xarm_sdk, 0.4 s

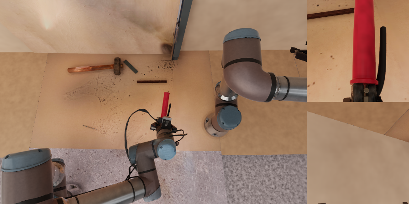R 144 -850 406, 85 0 -53, 2 100 3, 88. L 136 -163 120, 47 -22 -85, -54 -84 -8, 31. Camera -16 -32 1103, 28 -13 -95, -43 -90 0
right.set_servo_cartesian([143.8, -850.3, 405.8, 177.1, 58.1, 176.4])
right.set_gripper_position(849)
left.set_servo_cartesian([136.3, -163.1, 120.3, -174.8, -31.1, -35.2])
left.set_gripper_position(303)

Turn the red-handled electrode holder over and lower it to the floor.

left.set_servo_cartesian([142.4, -140.9, 203.0, -146.0, -42.3, -78.2])
left.set_gripper_position(0)
